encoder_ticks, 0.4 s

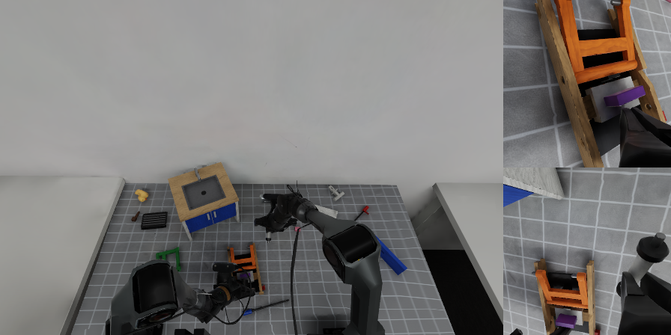R joints 27 113 -72 13 44 11, 343 -88 92, 6 23 -97, 11 -97 -22, 12. L joints -70 116 -28 -30 -34 -36, 176 -4 30, 45 -48 -75, -22 -88 43, 0. Camera -78 -27 965, 63 1 -78, 1 -100 0
2352,3339,1230,2200,2544,2176,12,1252,3363,1733,1707,1659,1633,0

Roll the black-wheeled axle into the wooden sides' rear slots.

2359,3335,1235,2258,2552,2284,0,1252,3363,1733,1707,1659,1635,0
